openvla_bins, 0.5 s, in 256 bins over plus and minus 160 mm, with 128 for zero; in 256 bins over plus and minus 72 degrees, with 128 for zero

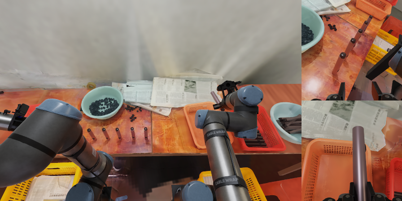R 394 30 846, 11 16 98, 96 -26 -6, 22. L -513 155 788, 76 31 57, 43 42 -80, 44. Camera 964, 0 -64 -77

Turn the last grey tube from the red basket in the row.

128 128 128 128 128 128 0 128 128 128 128 128 128 126
